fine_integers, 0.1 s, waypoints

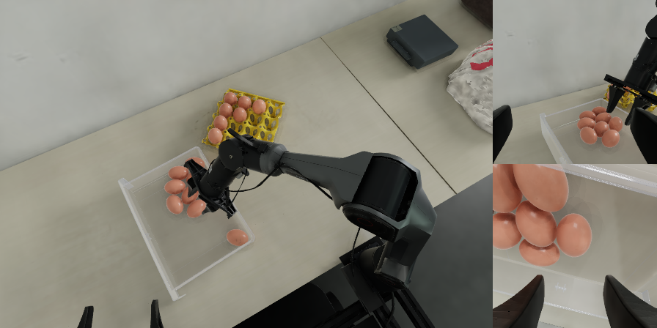R 327 18 104, 2 53 -85, -96 -24 -17, 48. L 167 205 247, 92 -39 -1, -39 -91 -11, 99. Camera 117 -13 755, 35 -17 -92, -46 -89 -1
32725,1795,10410,-21240,15795,4263,4848,16662,20499,24692,20370,-5360,20540,9880

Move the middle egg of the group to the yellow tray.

32716,1894,10422,-21095,15838,4262,4748,16663,20508,24722,20360,-5341,20546,9880
